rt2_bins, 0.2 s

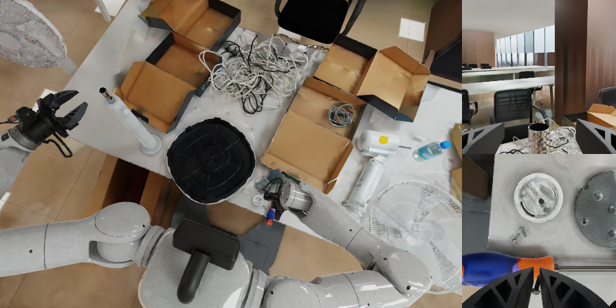R 279 -167 92, -1 17 -99, 99 10 0, 5. L 280 521 505, 89 -46 7, -46 -89 0, 59. Camera 100 -35 1120, 29 12 -95, 37 -93 0

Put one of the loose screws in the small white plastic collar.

0 128 140 128 128 128 128 253 128 128 128 128 128 128 85
